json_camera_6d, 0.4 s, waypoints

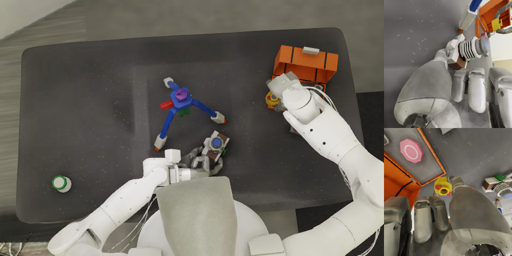R 280 -100 1512, 13 23 96, 14 96 -25, 45, tips -52 -70 198, -48 -124 197, -23 -77 97, -4 -81 91, 15 -88 82. L 59 85 1536, 49 -71 50, 86 49 -14, 59, tips -51 65 200, -50 137 199, -21 75 100, -1 76 94, 18 83 84. Camera 1538, 0 -24 -97
{"right": {"position": [0.280, -0.100, 1.512], "rotation": [0.982, -0.167, -0.092, 0.139, 0.958, -0.250], "gripper": 0.045, "thumb": [-0.052, -0.070, 0.198], "index": [-0.048, -0.124, 0.197], "middle": [-0.023, -0.077, 0.097], "ring": [-0.004, -0.081, 0.091], "little": [0.015, -0.088, 0.082]}, "left": {"position": [0.059, 0.085, 1.536], "rotation": [0.140, -0.503, -0.853, 0.862, 0.486, -0.145], "gripper": 0.059, "thumb": [-0.051, 0.065, 0.200], "index": [-0.050, 0.137, 0.199], "middle": [-0.021, 0.075, 0.100], "ring": [-0.001, 0.076, 0.094], "little": [0.018, 0.083, 0.084]}}

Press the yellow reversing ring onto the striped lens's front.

{"right": {"position": [0.217, -0.062, 1.474], "rotation": [0.815, -0.580, 0.010, 0.569, 0.796, -0.208], "gripper": 0.032, "thumb": [-0.052, -0.070, 0.198], "index": [-0.048, -0.124, 0.197], "middle": [-0.023, -0.077, 0.097], "ring": [-0.004, -0.081, 0.091], "little": [0.015, -0.088, 0.082]}, "left": {"position": [0.059, 0.085, 1.536], "rotation": [0.142, -0.504, -0.852, 0.861, 0.487, -0.145], "gripper": 0.043, "thumb": [-0.051, 0.064, 0.200], "index": [-0.050, 0.136, 0.200], "middle": [-0.021, 0.075, 0.100], "ring": [-0.001, 0.076, 0.094], "little": [0.018, 0.083, 0.084]}}
